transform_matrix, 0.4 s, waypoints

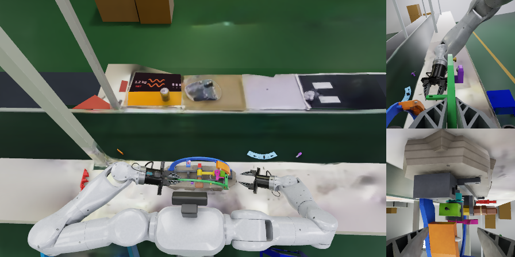R 317 -255 106, 24 91 -34, -97 26 1, 44. L 209 54 361, 2 -96 -27, -99 3 -16, 7. Camera -124 -32 1317, 53 4 -85, 3 -100 -2
right matrix: -0.092 -0.967 0.238 0.317 -0.327 0.255 0.910 -0.255 -0.941 0.006 -0.339 0.106; gripper: 0.044
left matrix: -0.158 -0.987 0.019 0.209 -0.274 0.026 -0.961 0.054 0.949 -0.157 -0.275 0.361; gripper: 0.007

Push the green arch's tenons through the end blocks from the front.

right matrix: -0.093 -0.967 0.238 0.318 -0.328 0.255 0.910 -0.255 -0.940 0.007 -0.341 0.106; gripper: 0.045
left matrix: -0.096 -0.995 0.021 0.198 -0.276 0.006 -0.961 0.073 0.956 -0.098 -0.275 0.321; gripper: 0.000
